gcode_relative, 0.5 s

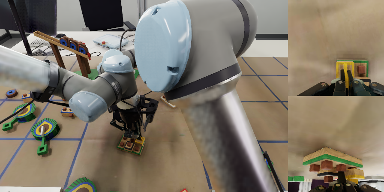R 306 28 41, -74 -38 -56, 47 -88 -1, 0. L 294 0 57, -6 -16 -99, -96 29 1, 6. Camera -67 -31 587, 74 2 -67, 2 -100 -1

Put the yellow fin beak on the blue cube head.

T1 G91 G1 X12.9 Y6.5 Z16.9 A0.0 B0.0 C0.0 S30.4
T2 G91 G1 X-0.2 Y0.2 Z11.2 A0.0 B0.0 C0.0 S0.0
